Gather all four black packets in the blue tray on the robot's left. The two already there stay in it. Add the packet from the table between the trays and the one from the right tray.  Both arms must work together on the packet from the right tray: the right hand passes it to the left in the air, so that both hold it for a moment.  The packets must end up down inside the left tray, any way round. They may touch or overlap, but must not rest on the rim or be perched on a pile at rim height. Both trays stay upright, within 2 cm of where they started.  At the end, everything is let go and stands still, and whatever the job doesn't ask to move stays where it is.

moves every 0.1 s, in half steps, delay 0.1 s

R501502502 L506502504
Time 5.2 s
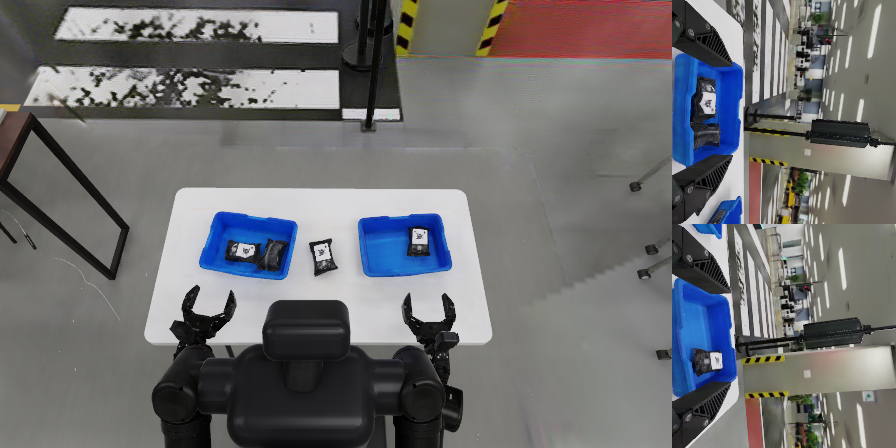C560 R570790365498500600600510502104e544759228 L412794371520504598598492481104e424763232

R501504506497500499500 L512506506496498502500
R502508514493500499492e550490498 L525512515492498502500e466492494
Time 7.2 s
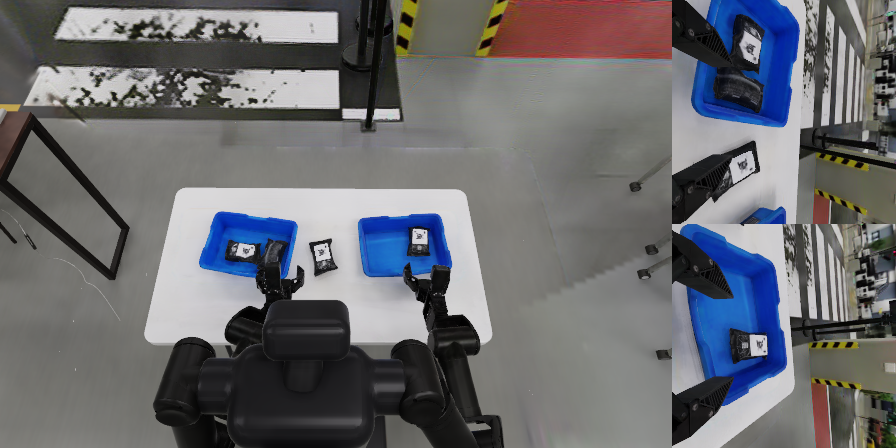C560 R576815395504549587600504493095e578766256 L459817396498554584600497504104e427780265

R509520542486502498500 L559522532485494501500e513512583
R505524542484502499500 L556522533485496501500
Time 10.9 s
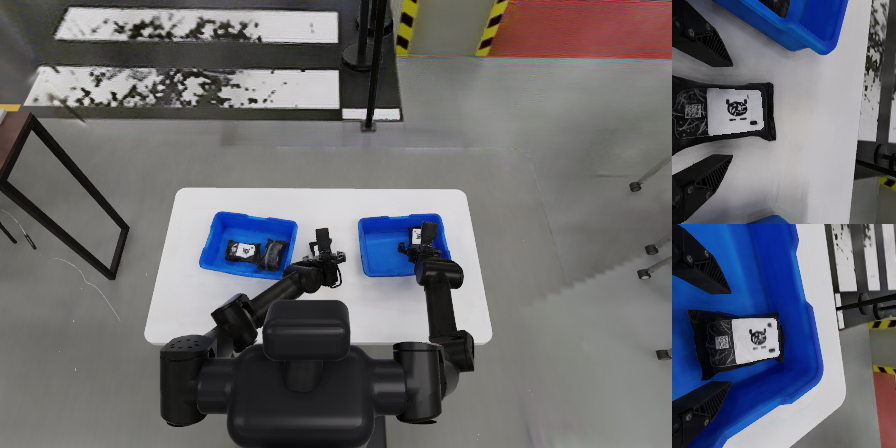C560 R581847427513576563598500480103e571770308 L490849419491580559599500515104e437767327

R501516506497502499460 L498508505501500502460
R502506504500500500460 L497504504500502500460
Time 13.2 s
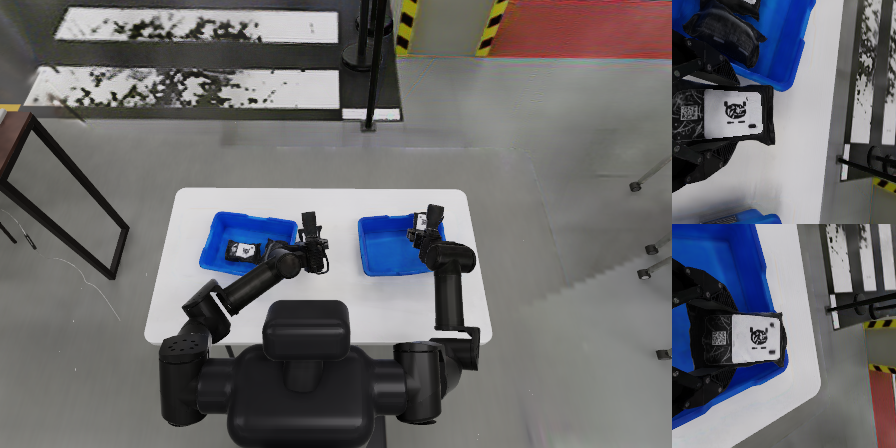C560 R581824428513577562598500480064e574768310 L480826420491580559599500515067e419764331

hold
hold
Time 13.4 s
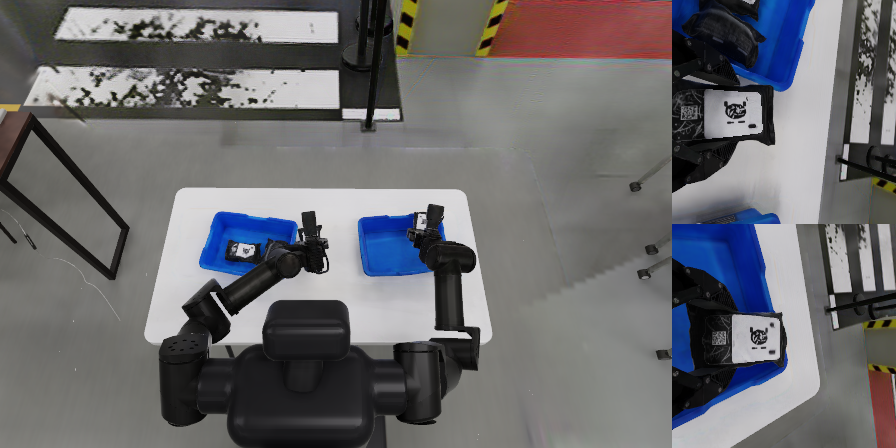C560 R581823428513577562598500480064e574768309 L480826421491580559599500515067e419764331

hold
R491502500502496499490 L493500499500506500490
R481502498502494499490 L488500499500510500490
R459504493499486498490 L471498499497520504490
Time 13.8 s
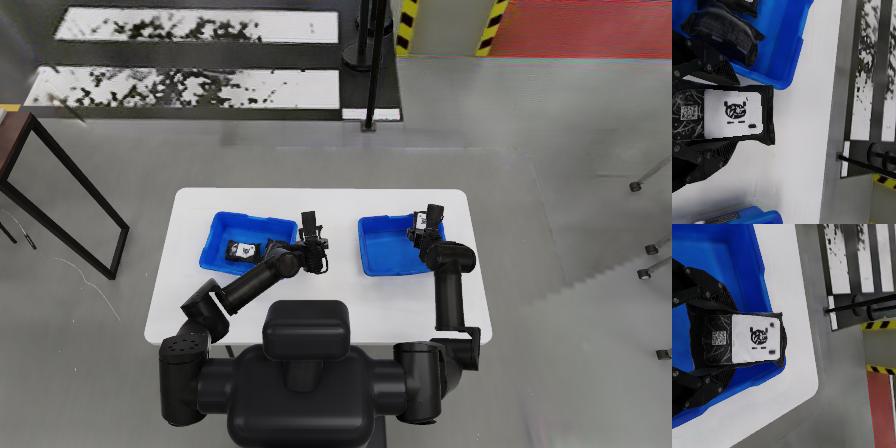C560 R581823428512577563598500481064e574768309 L479826421493580559599500512067e417763331

R443504492498480496490 L465498497493532503490
R436504491500478496490 L453496500494534505490
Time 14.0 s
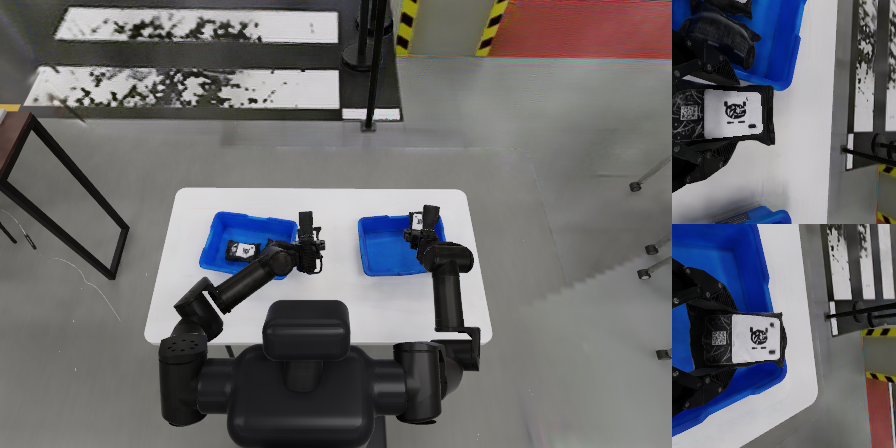C560 R576823428509577564599499486064e574768308 L477826420498582558600501503067e413762332

R433506490500476496490 L454494497494534505490
R431506491500476496490 L455496495494536505490
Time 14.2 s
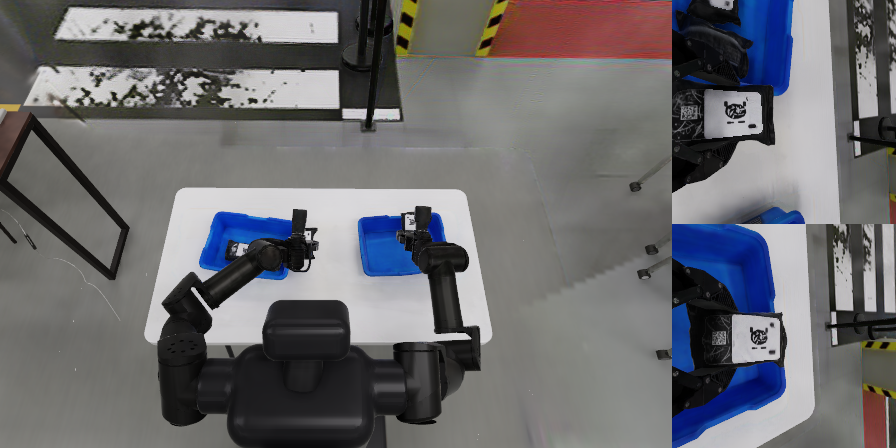C560 R570823427505576564600498494064e575768308 L472826420504583555599502490067e406758333

R432504492500476496490 L454496497495536507490
R431504491499476498490 L453496498495536509490
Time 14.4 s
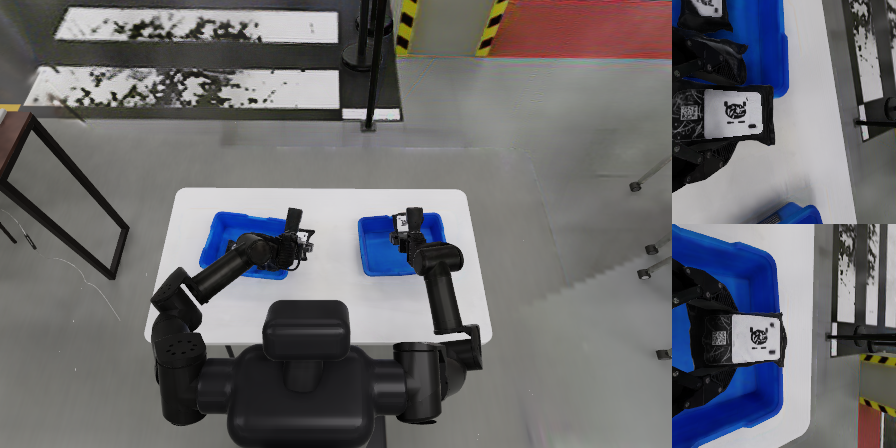C560 R563823426501576565600497503064e575768307 L468826419510585552597503477067e401754335

R434502492501476497490 L453496498495536509490
R433500494500476496490 L450498497495536509490
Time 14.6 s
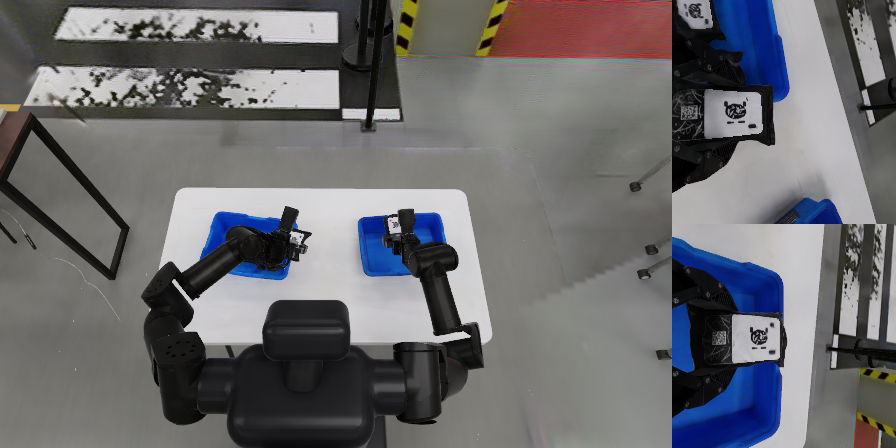C560 R556824425496576564599496511064e576767308 L464825419515586549593505464067e396750336

R430500493500476496490 L450498497495536509490
R431498495503476496490 L452498496495536509490
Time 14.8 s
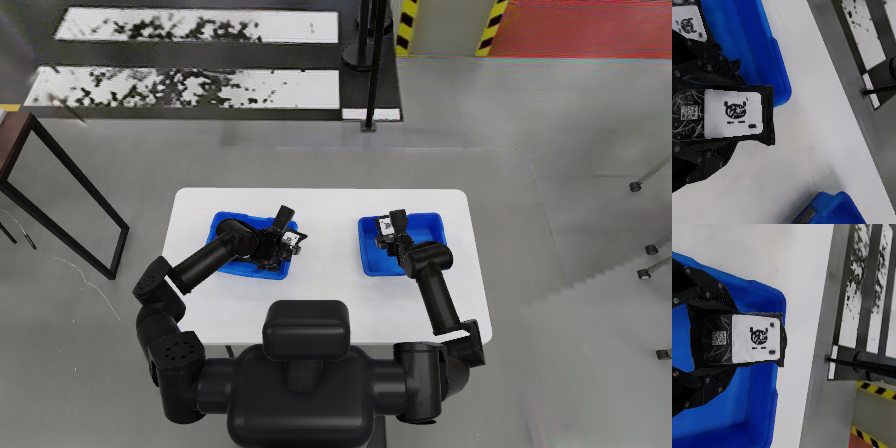C560 R549824425491577564598494520064e576767308 L459825418519587545587506451066e393745337

R432500492503476496490 L452496496498536510490
R432502492501476497490 L451498495498536510490
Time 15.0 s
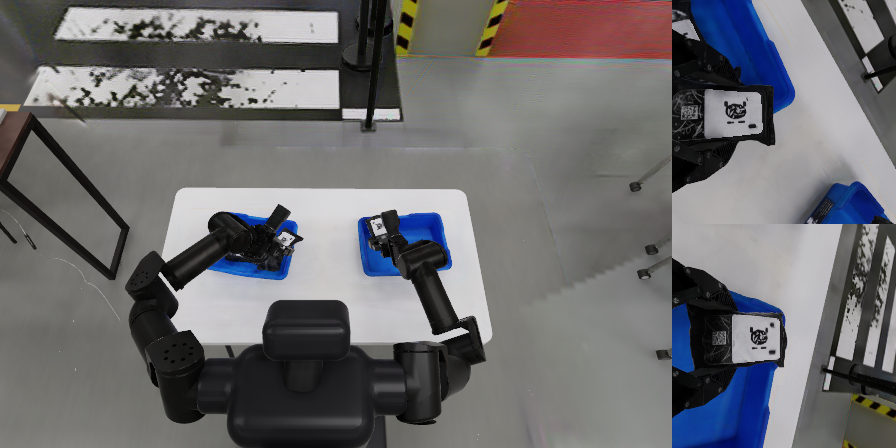C560 R542824424487576564596493528064e577766309 L455825418523588541579507440066e390741338

R433500494501476497490 L450500493496536511490
R433500494503476496490 L451500495499536512490
